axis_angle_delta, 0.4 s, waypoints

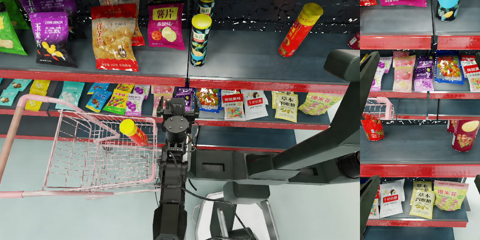R 135 -331 114, 99 5 -13, 4 -100 -3, 106. L 135 347 108, 98 5 -21, 4 -100 -4, 106. Camera -204 308 693, 41 4 -91, 7 -100 -1

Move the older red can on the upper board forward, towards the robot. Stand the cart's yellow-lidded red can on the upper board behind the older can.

right position: 6.3 3.1 2.8; rotation: -0.04 0.58 0.81 13.6
left position: 3.5 3.7 -3.7; rotation: 0.05 0.91 0.42 25.8
